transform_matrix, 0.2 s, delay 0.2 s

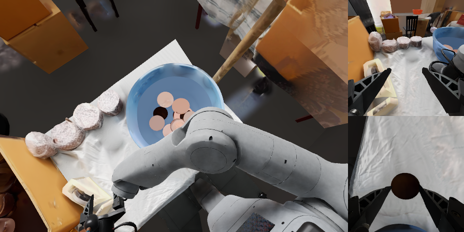R 305 146 21, -6 -7 -100, 90 42 -8, 73. L 354 296 168, 77 -24 -59, -29 -96 1, 82. Camera 268 23 831, 20 -17 -97, -65 -76 0
right matrix: -0.425 0.903 -0.061 0.305 0.905 0.421 -0.068 0.146 -0.035 -0.084 -0.996 0.021; gripper: 0.073
left matrix: 0.563 -0.289 0.774 0.354 -0.164 -0.957 -0.238 0.296 0.810 0.007 -0.586 0.168; gripper: 0.082

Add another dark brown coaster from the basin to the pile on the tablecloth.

right matrix: -0.426 0.903 -0.061 0.305 0.904 0.422 -0.068 0.146 -0.036 -0.084 -0.996 0.029; gripper: 0.082
